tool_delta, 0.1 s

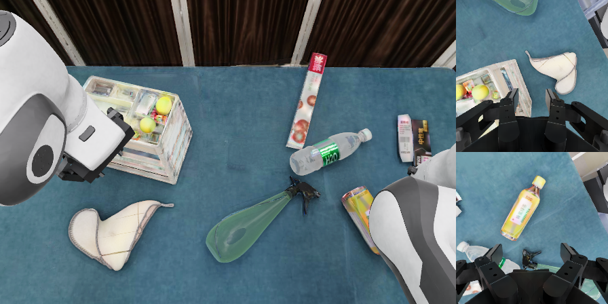R 308 636 133, -2 100 1, -54 0 -84, 85. L -219 560 208, 1 100 1, -59 1 -81, 41. Camera 860, 0 93 37, 100 0 0

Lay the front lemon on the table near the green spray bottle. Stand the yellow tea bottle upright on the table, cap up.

R531492551500501534500 L490467505498500538499
